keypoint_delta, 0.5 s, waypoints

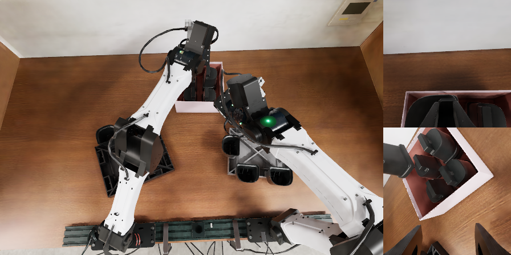R 98 577 314, -21 75 63, 66 58 -47, 43. L 2 591 530, -2 65 76, 100 2 0, 11. Camera 794, -1 93 37, 100 1 0

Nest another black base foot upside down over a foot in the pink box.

R500500500503502498497497503 L492498501494499500516500501
